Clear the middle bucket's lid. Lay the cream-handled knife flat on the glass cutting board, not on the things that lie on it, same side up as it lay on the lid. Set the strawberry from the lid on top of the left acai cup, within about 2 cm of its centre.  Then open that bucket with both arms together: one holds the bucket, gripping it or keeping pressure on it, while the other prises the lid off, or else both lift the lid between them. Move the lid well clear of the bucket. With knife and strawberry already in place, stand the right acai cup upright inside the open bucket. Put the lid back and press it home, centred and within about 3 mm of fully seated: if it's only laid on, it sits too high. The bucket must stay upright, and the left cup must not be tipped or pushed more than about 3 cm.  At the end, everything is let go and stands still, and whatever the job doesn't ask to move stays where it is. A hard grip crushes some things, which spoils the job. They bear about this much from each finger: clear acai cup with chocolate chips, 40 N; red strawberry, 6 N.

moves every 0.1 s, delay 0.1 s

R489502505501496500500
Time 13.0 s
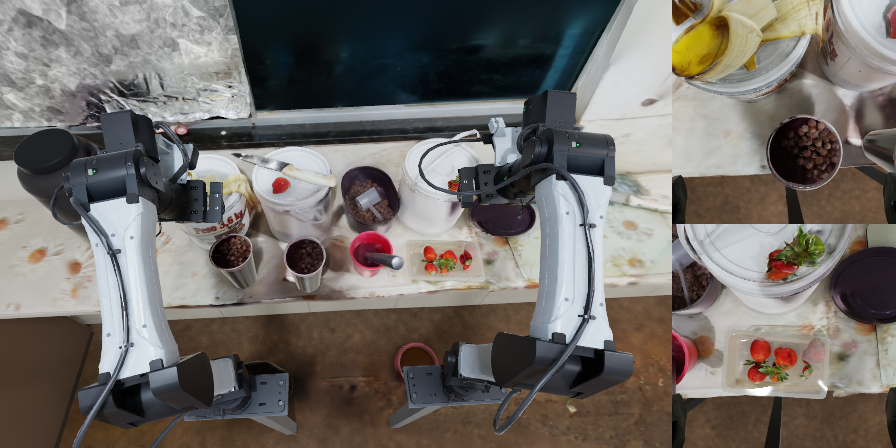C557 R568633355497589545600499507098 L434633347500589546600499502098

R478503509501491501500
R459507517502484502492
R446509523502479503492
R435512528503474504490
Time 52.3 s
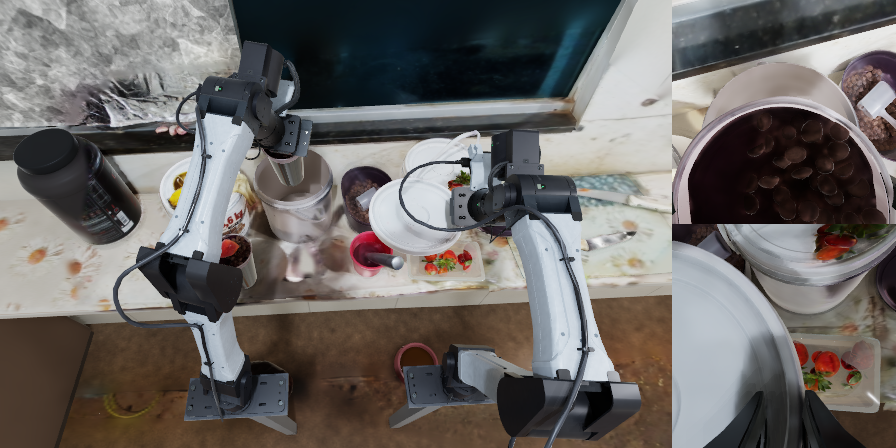C557 R559644353489586550599510505020 L471632388510584553598501481090

L506563525486503503500
L505564518489503502500
L503567513491502502500
L503565507494502502500
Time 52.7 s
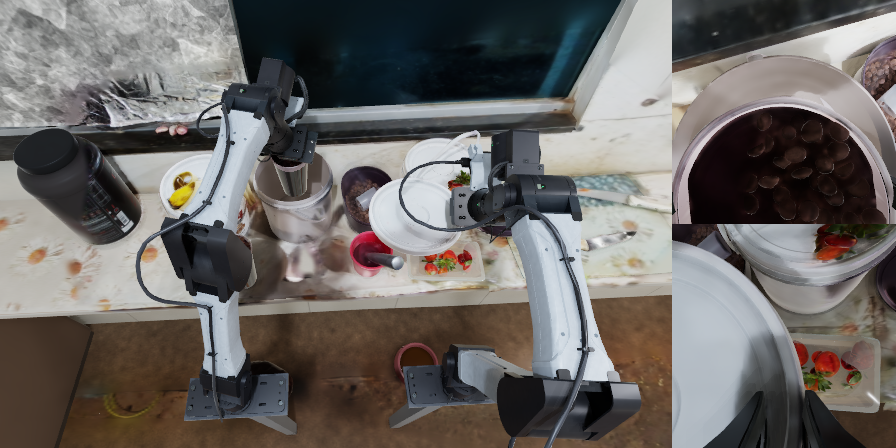C557 R559644353489586550599510505020 L472651395508590542598501480090

L503556506496502501500
L503538507
L503524507
L503517505
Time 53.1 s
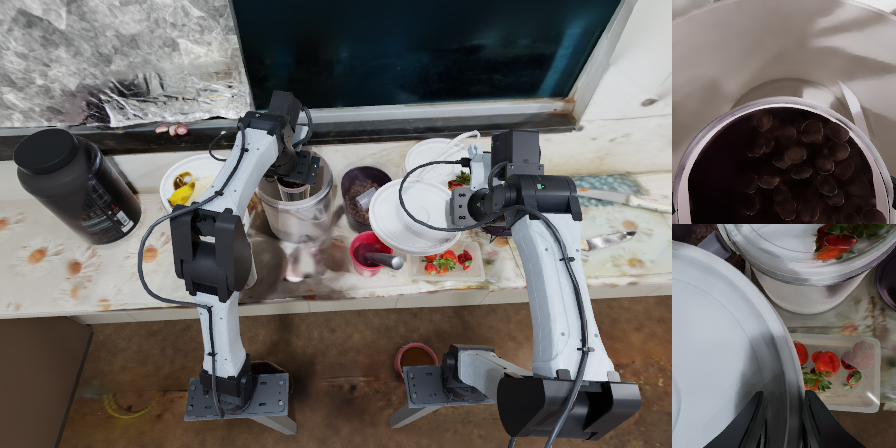C557 R559644353489586550599510505020 L472669396507593536598501479090

L502517501
L501511498
L501505496
L500504495498502501514
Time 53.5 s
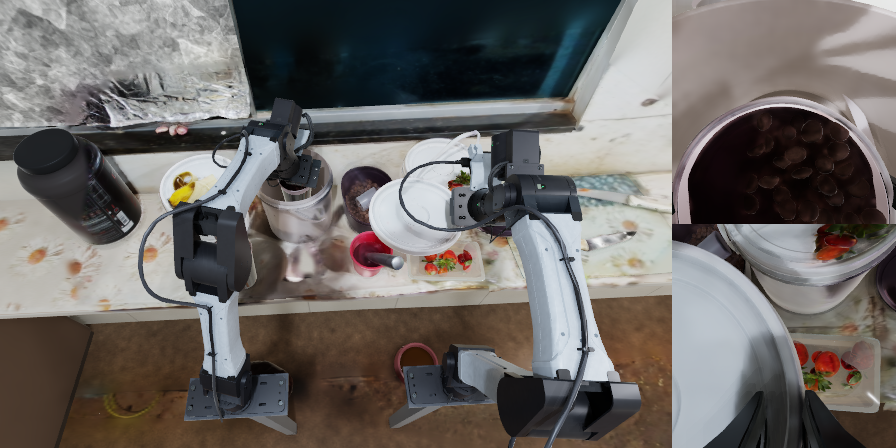C557 R559644353489586550599510505020 L473673398508592539598501479090

L500505493497502501509
L500506492497502501507
L498511487493502502500
L498517484491501502500
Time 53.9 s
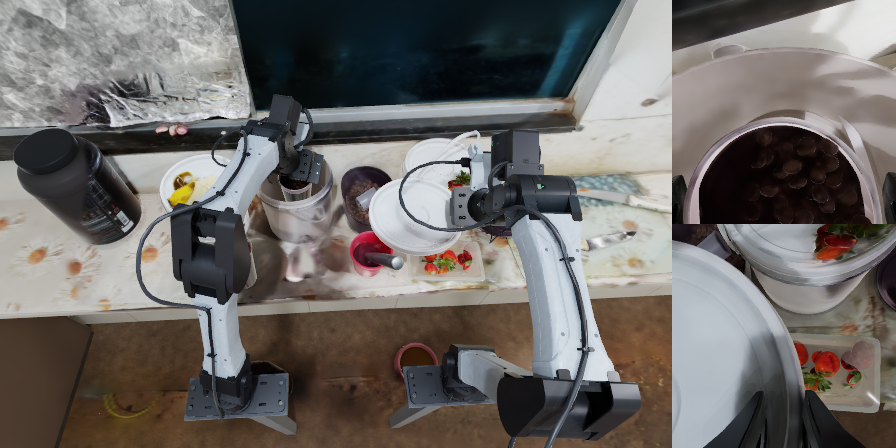C557 R559644353489586550599510505020 L473669401509588546598501479098

L497520482489501503500
L497520481489501503500
L497520481489501503500
L497519483490501502500
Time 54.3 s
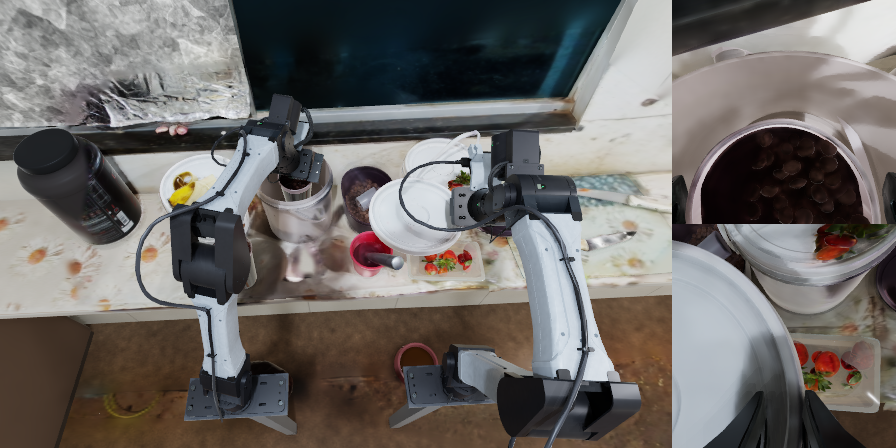C557 R559644353489586550599510505020 L473669400509589545598501479098

L498516486492501502500
L499512491494501501500
L500507495496501501500
L501505499
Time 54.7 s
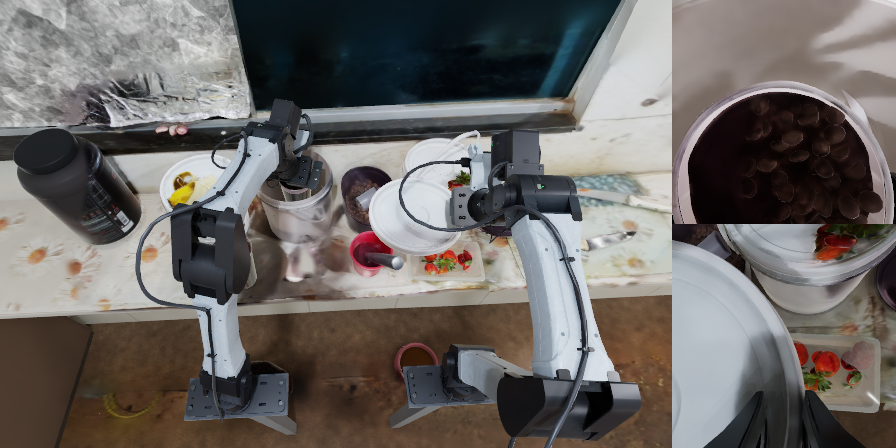C557 R559644353489586550599510505020 L472672397508592539598501478098

L501504501
L502503503
L502502503
L501500503
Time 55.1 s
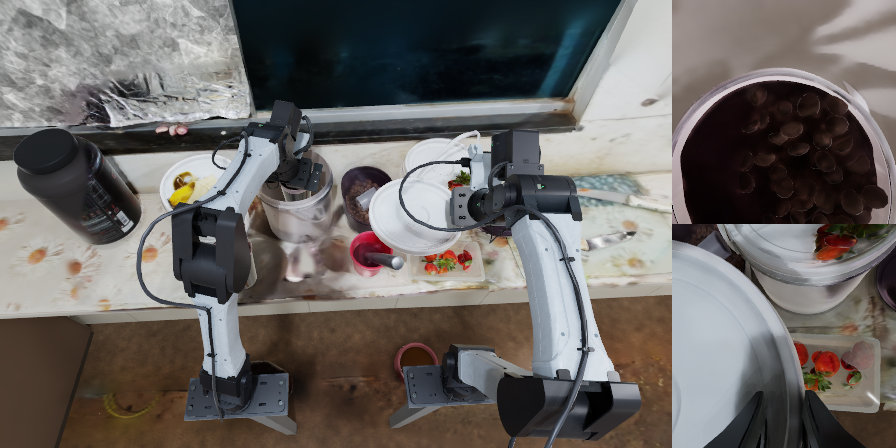C557 R559644353489586550599510505020 L472674396507593537598501478098

L501498503
L501498503
L501498502
L501498501
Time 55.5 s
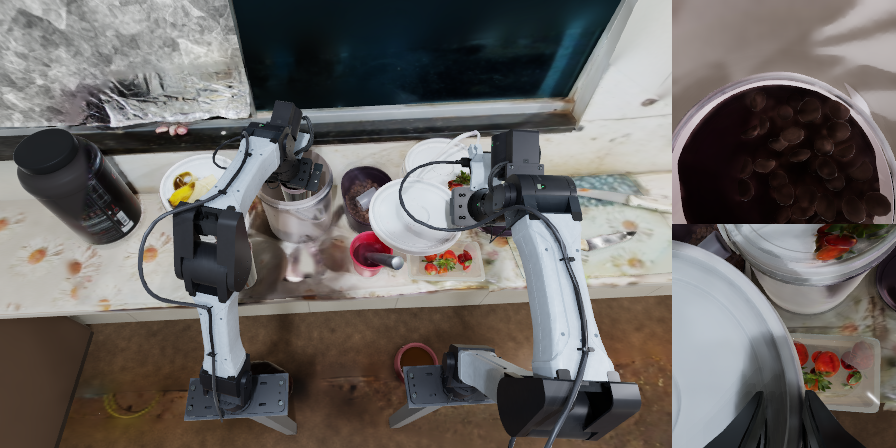C557 R559644353489586550599510505020 L472674396507593537597501478098

L501498501
L501498501
L501498501
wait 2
L500489500
L500479500
L499468498502500499500
L498466493501501499500
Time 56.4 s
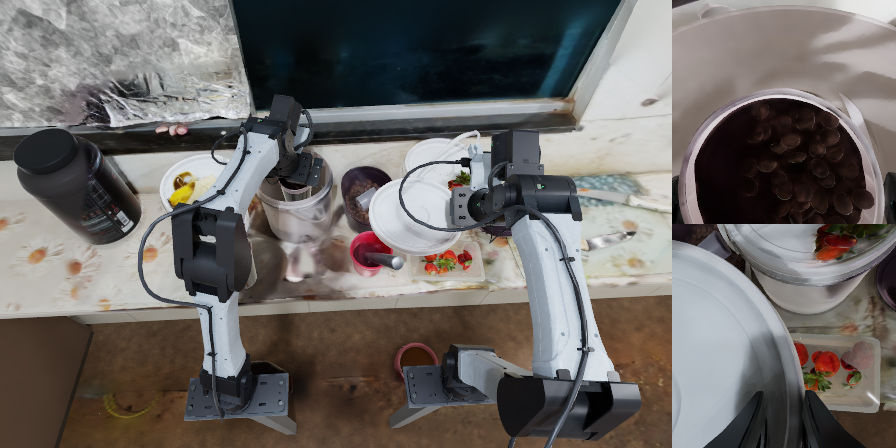C557 R559644353489586550599510505020 L473667398508591541597501478098

R491501508 L494462482502503499500
R482502517501499501490 L492452475504505498500
R466504533503499502490 L482452461508506497495
R455507545503499503490 L473452452511506496495
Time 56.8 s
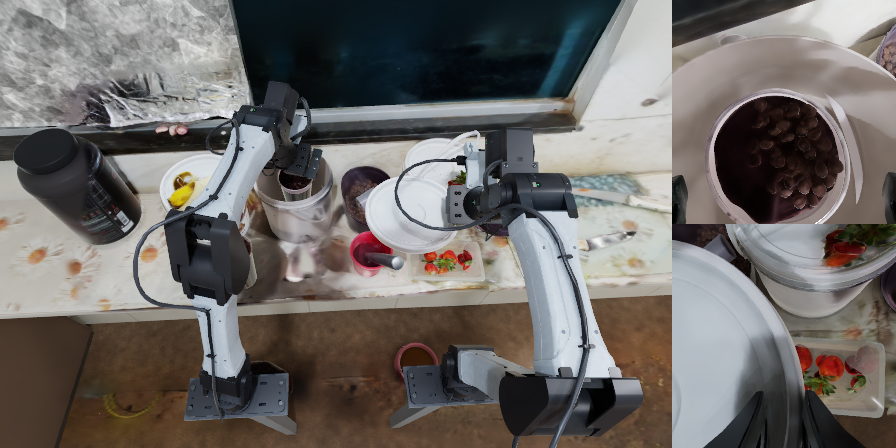C557 R554644356488585551599510508020 L472657394512590543596500474096

R447508555505501504490 L467464444511506497490
R445506560506502505490 L467474447512507497490
R444504560508503505490 L471483450512508497490
R442502558508503506490 L472486452512508496490
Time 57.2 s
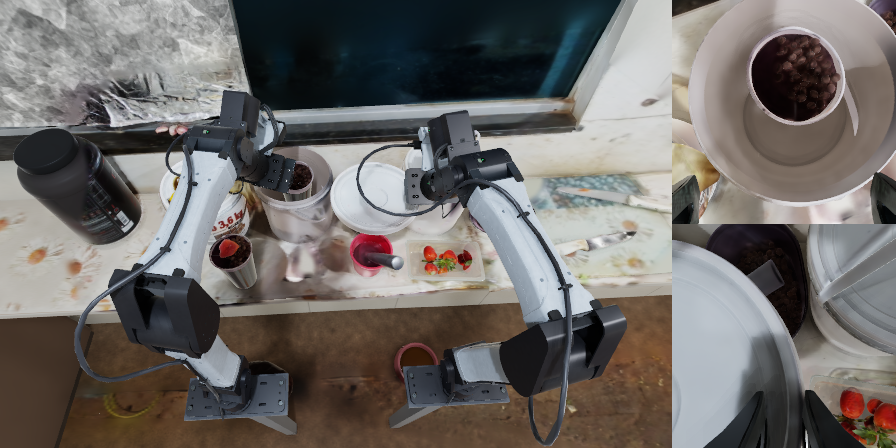C557 R537648369482584551598513513020 L462648377516585550596500470084

R444502549508503506490 L479486461511507497490
R446503541507503505490 L484486468510507497490
R447504532506503505490 L494492482507507498490
R447505528506502504490 L499498491504505498490
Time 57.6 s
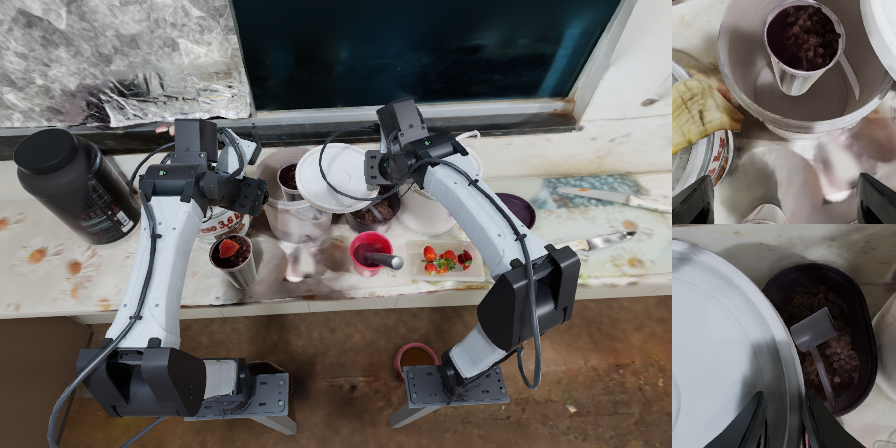C557 R518650383478580555597517515020 L454643364520579557594501467069

R446506524506502504490 L502502497502504499490
R447507522505502504490 L502502498501502499490
R459512519504503503490 L501502498501501499490
R470516516503503502490 L500502498501500499490
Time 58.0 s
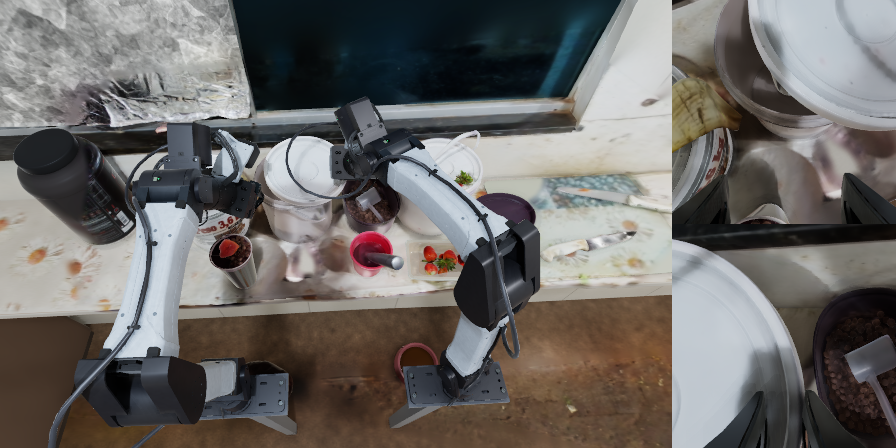C557 R499652389473576559596520518020 L454643363523578558593500463053

R486522511502503501490 L500501498501500499490
R493526508502503500490 L499498499501500500490
R496523505 L499497499502500500490
R498520502 L499498499501500500490
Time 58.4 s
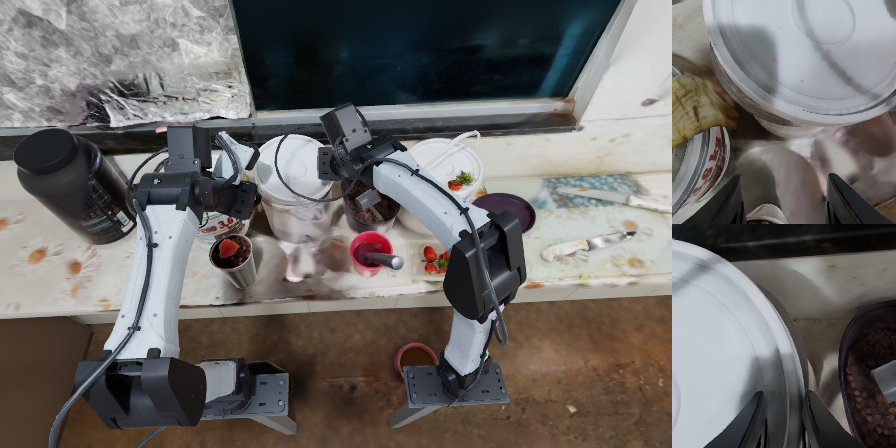C557 R496656391473575560596521517020 L454644363523578558593500463040

R497512502 L500499500500500500490
R497512501 L500500500500500500490
R498513500 L500501500499500500490
R498514499 L500501500499500500490
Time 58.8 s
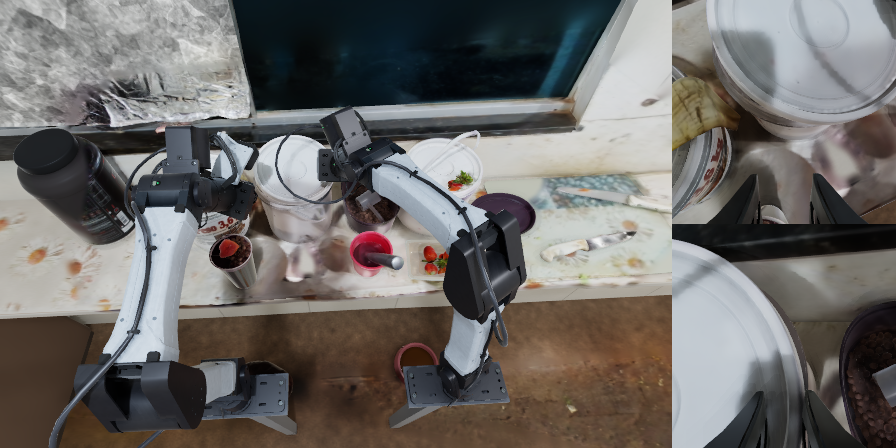C557 R495656392473574562596522517020 L454643362523578559593500463023

R498513499 L500501500499500500490
R499510500 L500501500499500500490
R500507500 L500501500500500500492
R501503500 L500501500500500500494
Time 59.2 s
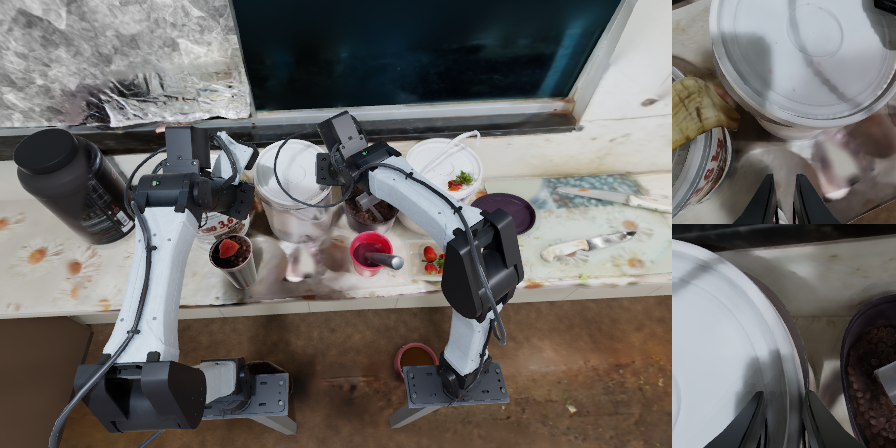C557 R495659392474575561597521516020 L454643362523578559593500463007

L500501500500500500495
hold
hold
hold
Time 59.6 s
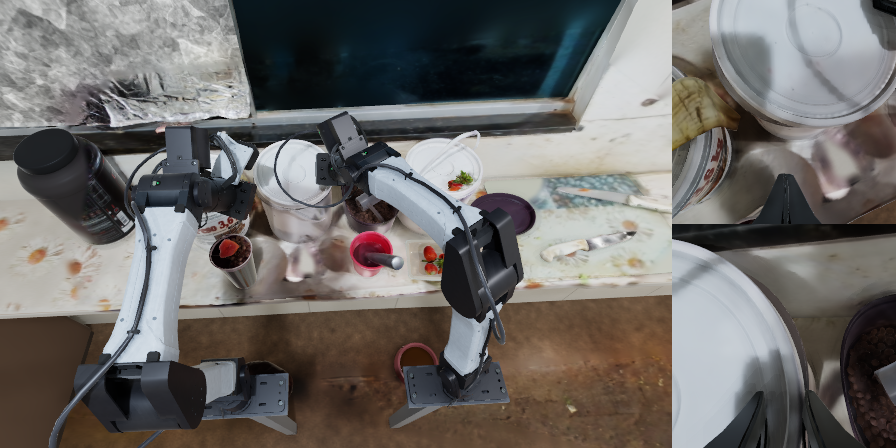C557 R495659392474574561597521516020 L454643362523578559593500463000

R499502501
R497503503
R496504505
R495505506
R495505505497500498490
R495503504495500496490
R496501503494500494490
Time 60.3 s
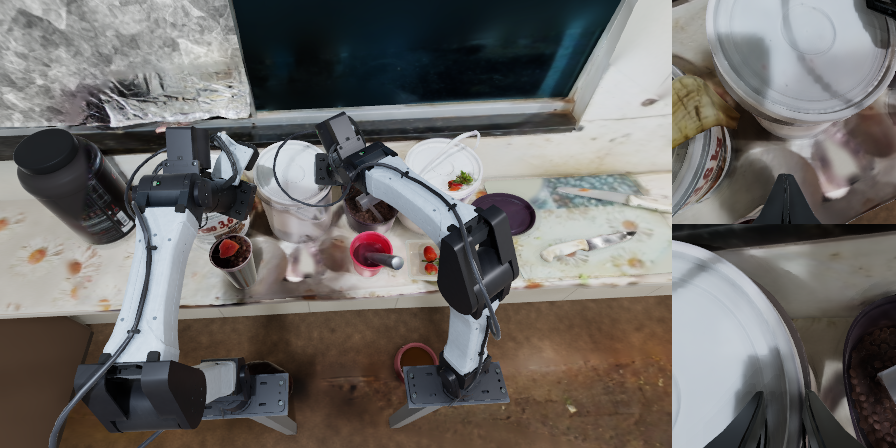C557 R494661393475576560597520515020 L454643362523578558593500463000

R495501503494500493490
R496502502493499493490
R497502499492499492490
R497502499493499494490
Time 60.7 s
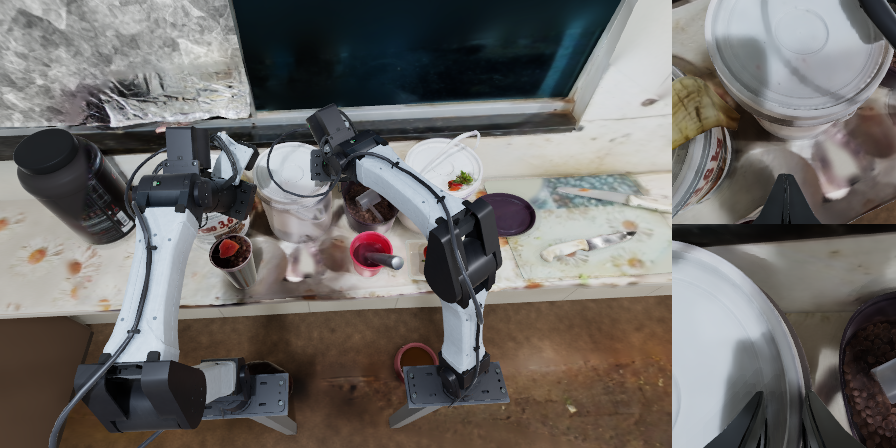C557 R493662394481582555598514512020 L454643363523578559593500463000

R497501499494499495490
R497502499496499497490
R498502498498499498490
R498503498
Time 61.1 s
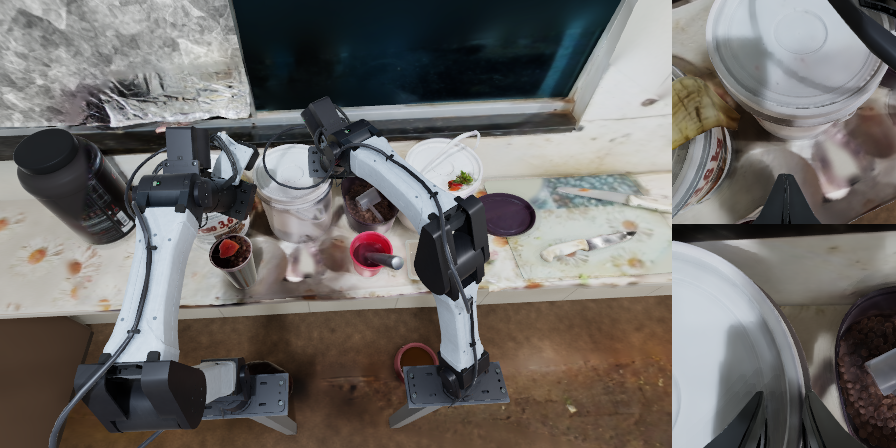C557 R493661395484584552599511512020 L454643363523578559593500463000

R498503498
R498503498
R498503498
R498503498
R498503498
R499501500499499499514
R501500501500500500511
R501499500500500500524
R502496500500500500514
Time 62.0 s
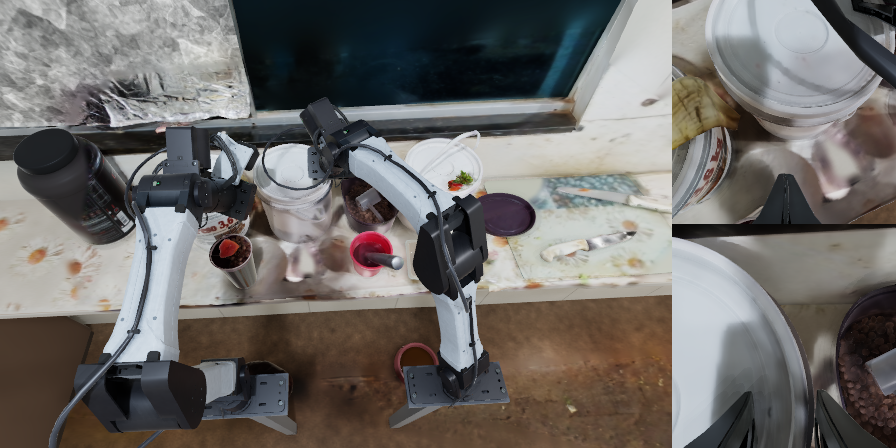C557 R493662395485584552599511512037 L454643363523578559593500463000

R502494500501500500507
R502494500
R502482499503500500500
R503470497505500500500
R512459491506500500505 L506502510497498501500
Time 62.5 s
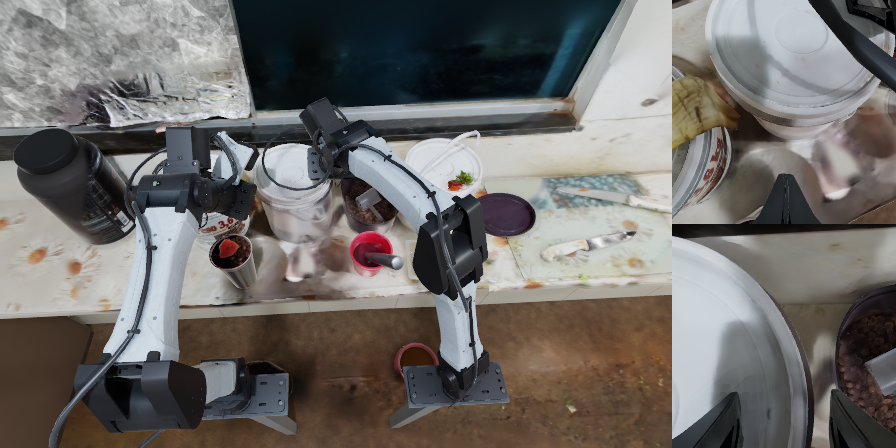C557 R493661395485584552599510512044 L454643363523578559593500463000

R522450484506500499505 L513504520494497502500
R541451473503501498514 L522508537490493504500
R555452464501501497512 L528511548486491505500
R564461458498501496517 L529514552484487506500
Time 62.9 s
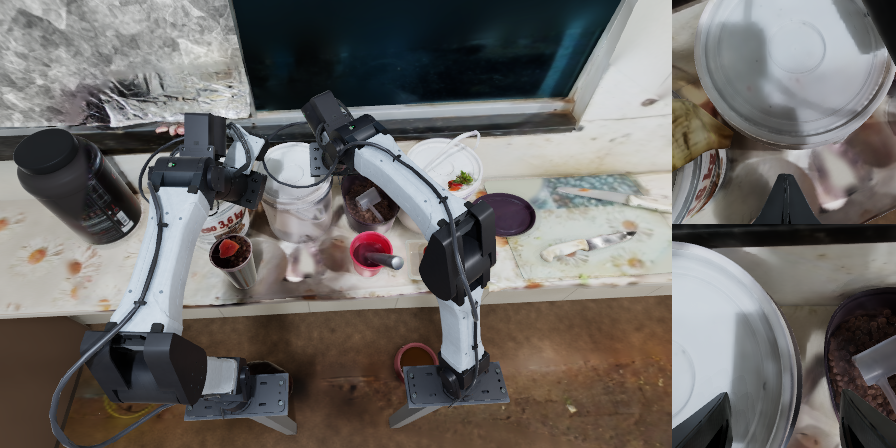C557 R498651389486583555599509513060 L461645373521582553593500463000

R568471457495501495512 L527516552482485507500
R565478456493500494517 L521522541482486507500
R562482454492499494512 L516527530483487507500
R559482453492498495516 L506534512483490507500
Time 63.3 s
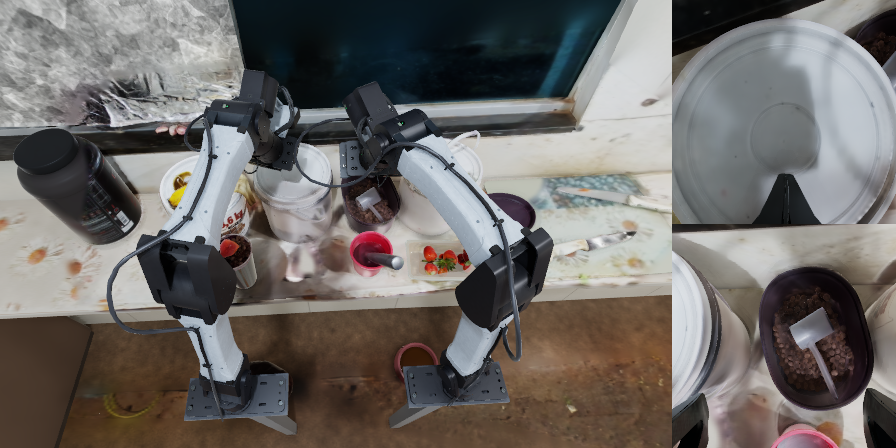C557 R519643380492585552600504508082 L471650392514589543596498472000

R559482451492498496511 L501536504485493506500
R550484456493498497512 L498532497489495505500
R541488460493497497507 L498525496493497504500
R523494470494496498500 L498522496495498504500
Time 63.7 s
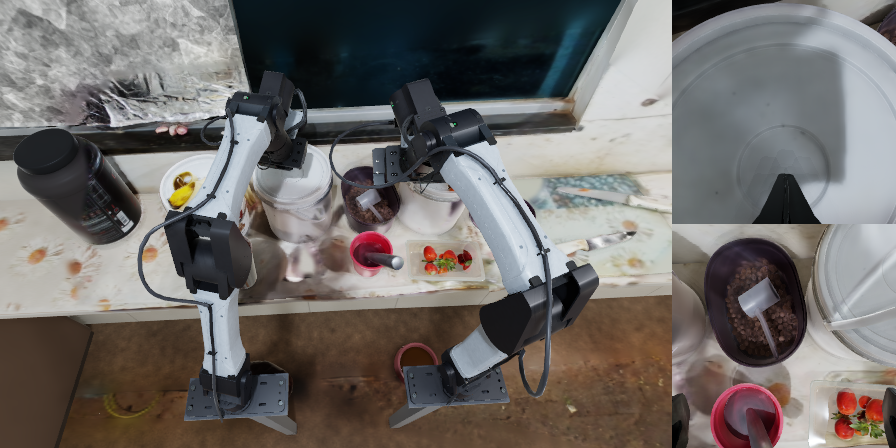C557 R534638371497587549600501506096 L471657393510593534597498476000

R512498479495496499500 L499521497496498503500
R505499484496496500500 L499526495494498504500
R504498487498497501500 L498532490490498505500
R504497489 L496547483484499506500
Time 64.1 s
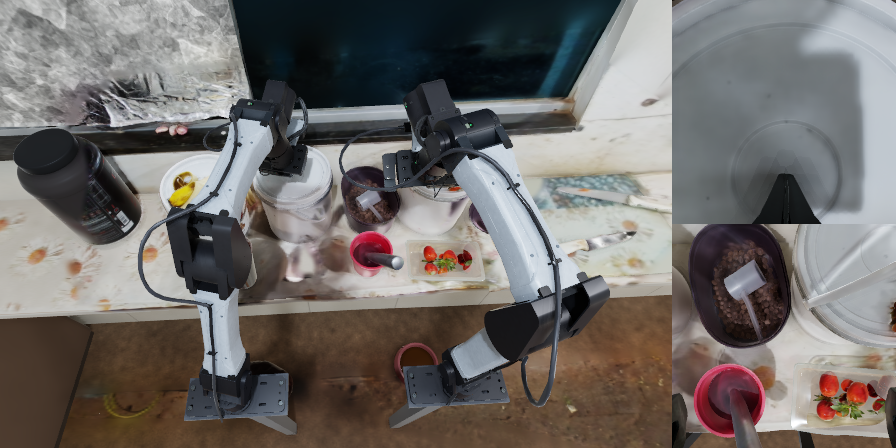C557 R538638367498589546600498508098 L471663392509594532597498477000

R504497490 L495562476477499508500
R503495491 L493578470470499510500
R501496493 L492594465464499511500
R500498496 L491604461460499512500
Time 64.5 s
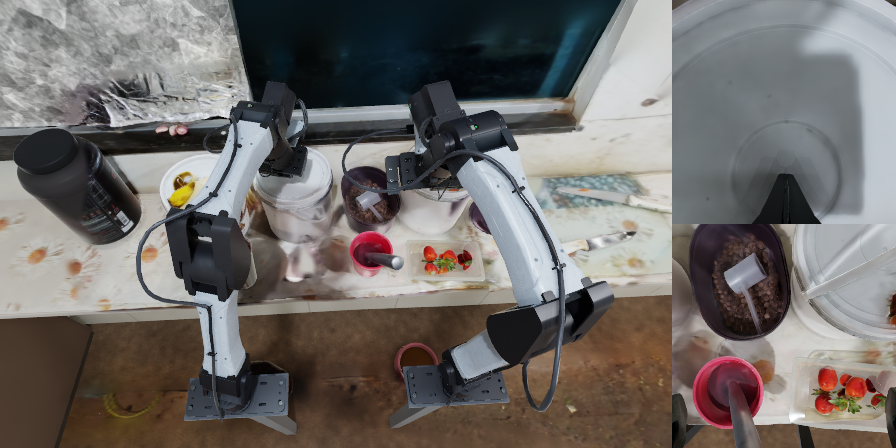C557 R539637365496589545600499509098 L471663392509594532597498477000

L490607457459499512500
L490606457459499512500
L490606457459499512500
L490606457459499512500
L490605457460499512500
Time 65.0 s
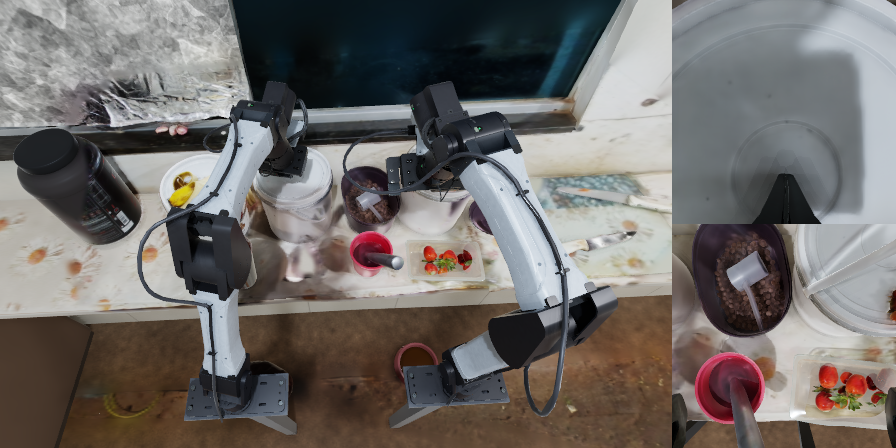C557 R539637365496589545600500510098 L471663392509594532597498477000

L490605457460499512500
L490606457460499512500
L490606457460499512500
L490606457460499512500
L490605457460499512500
L490606457460499512500
L491593462464499511500
L492581466469499510500
L495557476478499508500
L497533485487499506500
L499509493494499504500
L500488501501499502500
L494473489504500501516
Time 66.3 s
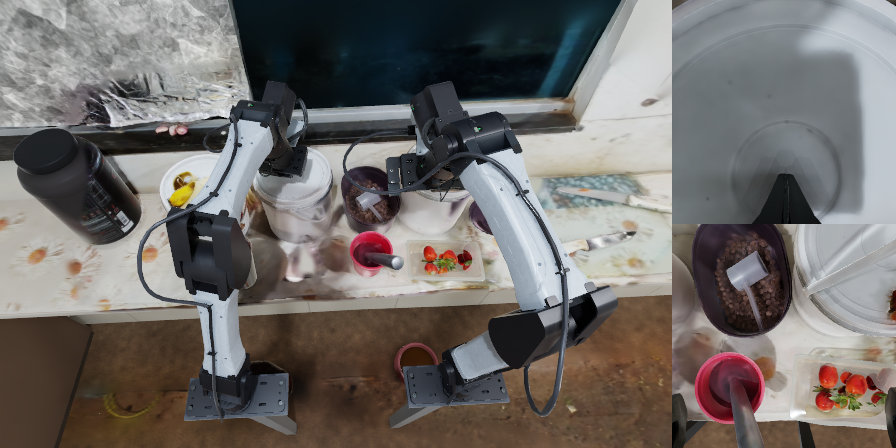C557 R539637364496589545600500510098 L471662392509595531597498477000

L487459477507502500516
L477459458512505498540
L468461446517507497533
L463468443520509495540
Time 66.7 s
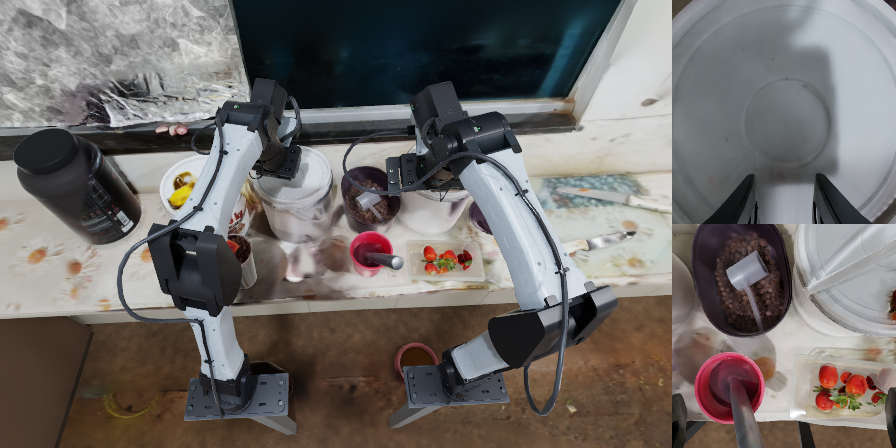C557 R539637365496589545600500510098 L467654383511592537597499475038

L467470452523510494535
L477476466521511495540
L484481474517511496524
L495488489511510498510
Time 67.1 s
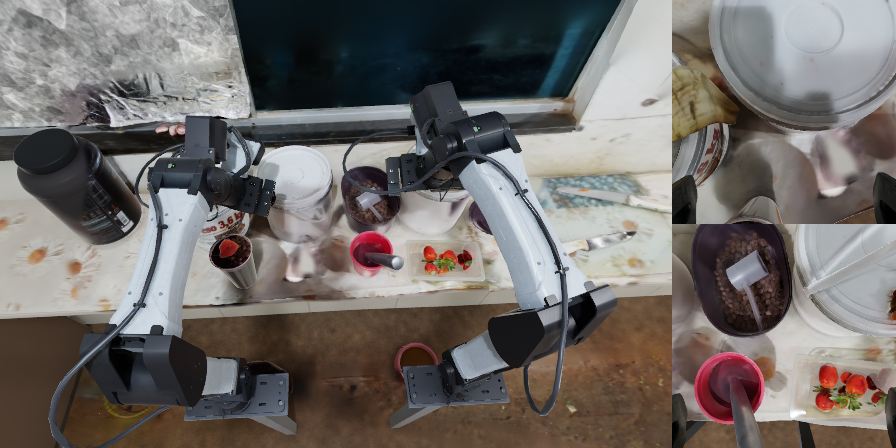C557 R539637365496589545600500510098 L455645364518582554595499470093

L501495498506507499500
L505499503502505500500
L504501503501503500500
L503501502
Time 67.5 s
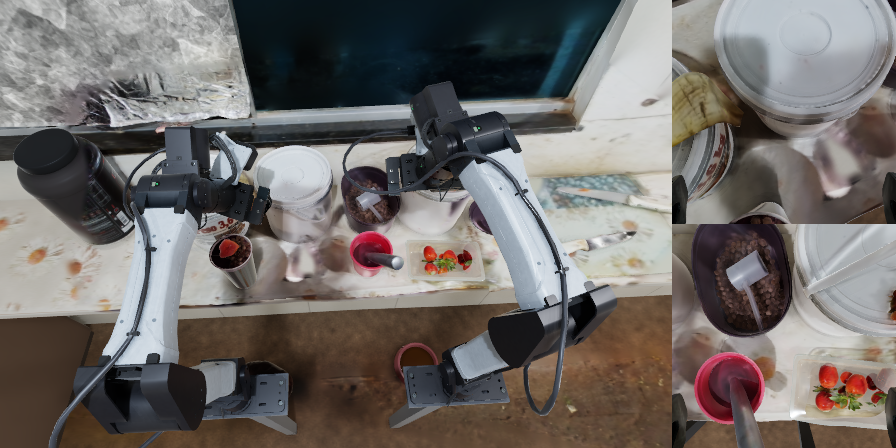C557 R539637365496589545600500510098 L454643362522578559594501465098

L502501502
L502501501
L501501501
hold
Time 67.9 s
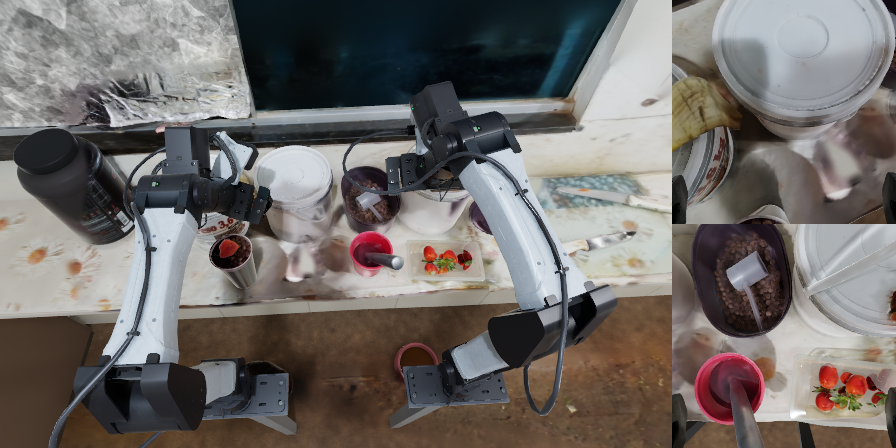C557 R539637365496589545600500510098 L454643362523577559593501463098

hold
hold
hold
hold
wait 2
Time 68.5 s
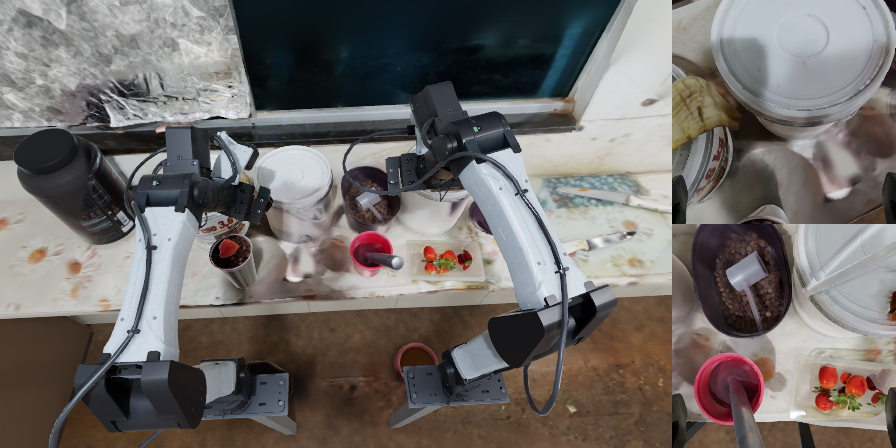C557 R539637365496589545600500510098 L454643363523578559593501463098

hold
hold
hold
hold
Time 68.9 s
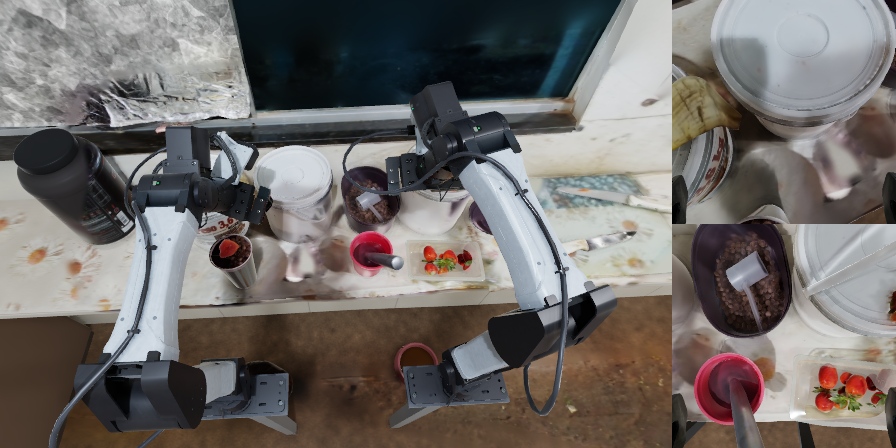C557 R539637365496589545600500510098 L454643363523578559593501463098

hold
hold
hold
hold
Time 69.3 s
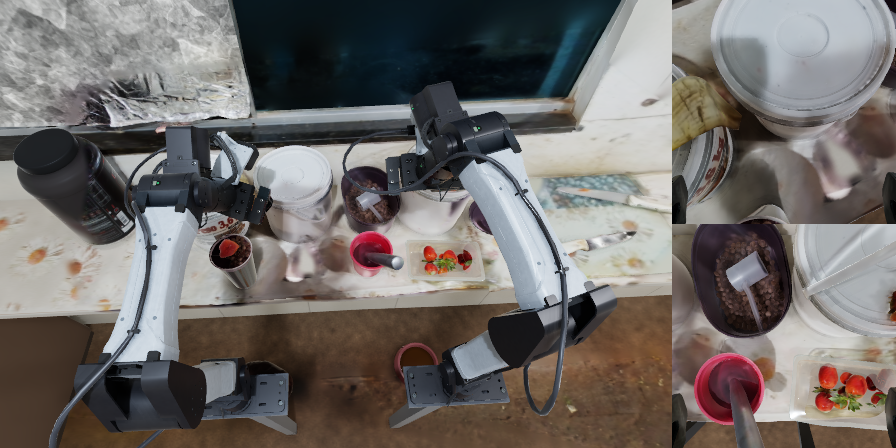C557 R539637365496589545600500510098 L454643363523578559593501463098

hold
hold
hold
hold
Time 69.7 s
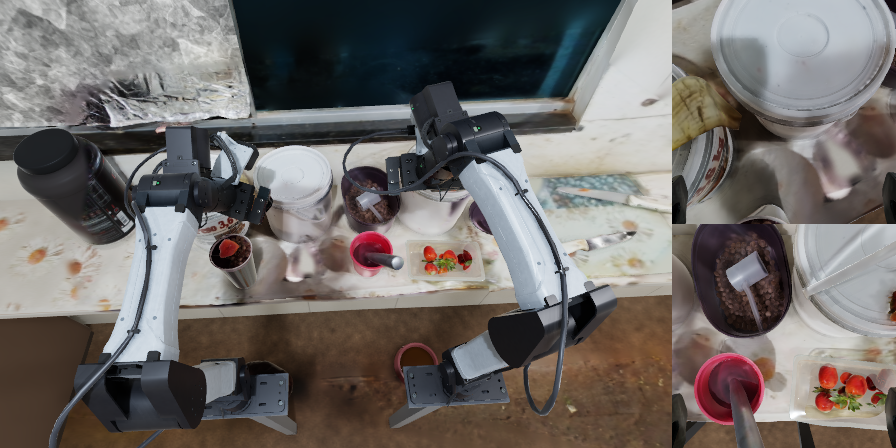C557 R539637365496589545600500510098 L454643363523578559593501463098

done
